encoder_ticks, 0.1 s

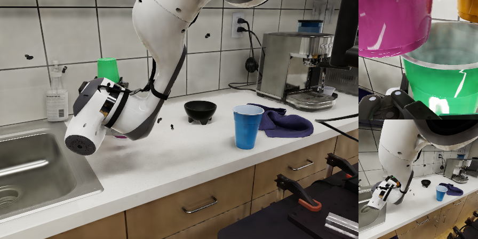R joints 36 63 2 -79 -116 91 145, 753 277 182, 83 -51 21, 51 86 3, 75. Camera -131 572 385, 79 -50 -35, -54 -84 0
2460,2769,2072,1146,732,3084,3693,75

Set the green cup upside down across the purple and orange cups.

2458,2782,2076,1159,739,3080,3696,75
